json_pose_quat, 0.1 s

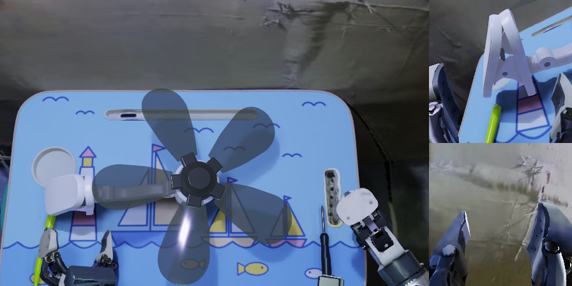R 330 -187 174, 91 41 1, -9 18 98, 59. L 361 235 105, 99 -13 2, -11 -87 -49, 92. Camera 130 51 1148, 31 -5 -95, -16 -99 0
{"right": {"position": [0.330, -0.187, 0.174], "rotation": [0.446, 0.320, 0.627, 0.552], "gripper": 0.059}, "left": {"position": [0.361, 0.235, 0.105], "rotation": [0.132, -0.665, 0.221, -0.701], "gripper": 0.092}}

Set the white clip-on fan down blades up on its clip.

{"right": {"position": [0.330, -0.187, 0.173], "gripper": 0.061}, "left": {"position": [0.350, 0.237, 0.100], "rotation": [0.133, -0.670, 0.221, -0.696], "gripper": 0.093}}
